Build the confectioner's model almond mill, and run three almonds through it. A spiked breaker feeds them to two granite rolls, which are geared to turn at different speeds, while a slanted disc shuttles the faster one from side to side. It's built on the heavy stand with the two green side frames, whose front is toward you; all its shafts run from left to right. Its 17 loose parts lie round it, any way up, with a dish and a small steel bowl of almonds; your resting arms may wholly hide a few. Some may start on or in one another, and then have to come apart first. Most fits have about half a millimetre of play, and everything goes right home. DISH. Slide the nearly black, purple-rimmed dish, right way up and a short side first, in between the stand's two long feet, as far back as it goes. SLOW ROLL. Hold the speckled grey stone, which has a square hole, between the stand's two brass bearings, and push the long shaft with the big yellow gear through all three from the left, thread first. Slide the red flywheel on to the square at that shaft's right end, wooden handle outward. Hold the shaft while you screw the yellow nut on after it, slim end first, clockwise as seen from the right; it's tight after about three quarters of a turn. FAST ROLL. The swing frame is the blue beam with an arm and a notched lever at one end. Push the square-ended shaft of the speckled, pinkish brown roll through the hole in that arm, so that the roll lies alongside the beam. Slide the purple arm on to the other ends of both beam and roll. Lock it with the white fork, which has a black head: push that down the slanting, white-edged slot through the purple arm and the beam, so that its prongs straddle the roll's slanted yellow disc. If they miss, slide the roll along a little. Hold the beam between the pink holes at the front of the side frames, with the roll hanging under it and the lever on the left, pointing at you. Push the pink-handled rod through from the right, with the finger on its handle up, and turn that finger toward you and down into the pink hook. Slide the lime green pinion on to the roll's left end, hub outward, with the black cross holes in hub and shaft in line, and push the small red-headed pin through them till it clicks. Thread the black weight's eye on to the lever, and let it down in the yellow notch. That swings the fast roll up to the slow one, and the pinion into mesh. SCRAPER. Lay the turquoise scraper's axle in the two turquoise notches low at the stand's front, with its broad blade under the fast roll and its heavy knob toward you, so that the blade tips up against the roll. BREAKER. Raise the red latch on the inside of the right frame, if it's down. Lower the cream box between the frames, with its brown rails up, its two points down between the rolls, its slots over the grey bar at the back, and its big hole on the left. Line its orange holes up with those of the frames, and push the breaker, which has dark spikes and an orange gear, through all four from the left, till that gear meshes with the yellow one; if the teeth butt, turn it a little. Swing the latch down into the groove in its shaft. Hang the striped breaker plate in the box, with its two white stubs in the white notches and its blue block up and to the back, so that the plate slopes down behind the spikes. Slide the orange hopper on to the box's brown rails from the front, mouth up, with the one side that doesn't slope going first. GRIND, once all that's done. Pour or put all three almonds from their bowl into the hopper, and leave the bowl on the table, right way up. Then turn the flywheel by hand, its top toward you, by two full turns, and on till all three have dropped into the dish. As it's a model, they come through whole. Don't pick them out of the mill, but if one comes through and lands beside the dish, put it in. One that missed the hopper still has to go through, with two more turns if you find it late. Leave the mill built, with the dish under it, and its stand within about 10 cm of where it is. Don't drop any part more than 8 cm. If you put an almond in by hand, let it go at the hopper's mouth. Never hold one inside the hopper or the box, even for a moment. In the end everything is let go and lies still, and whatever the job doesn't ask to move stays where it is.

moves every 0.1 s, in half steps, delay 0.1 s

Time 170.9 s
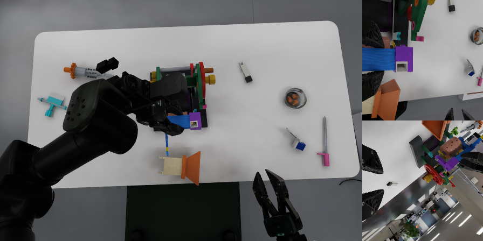C580 R558681245477520595564430531028e626601183 L496675280552584487506481402038e410632235

R550522487493508507500
R562522486493512513500
R574528483491512511500
R547520489493508507500
